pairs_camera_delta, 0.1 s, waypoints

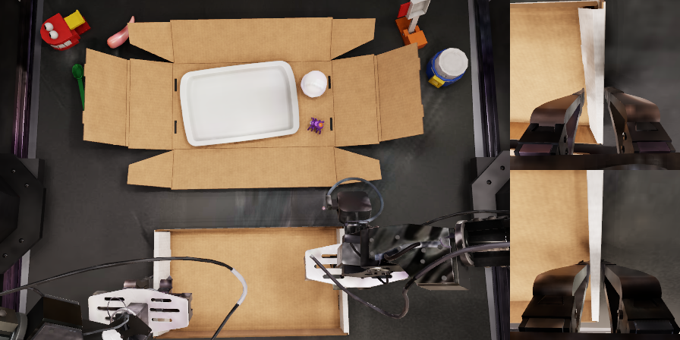R 151 187 678, 1 39 92, 100 -2 -1, 8. L -161 192 679, 7 -11 99, -100 0 7, 21. Camera 717, 0 -12 -99

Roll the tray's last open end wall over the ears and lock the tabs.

R: position x=+3 y=+3 z=+3 rotation rx=+0.1 ry=+0.8 rz=+0.2 grip=-8 | L: position x=+0 y=+5 z=+1 rotation rx=-0.6 ry=-4.2 rz=-1.0 grip=-1
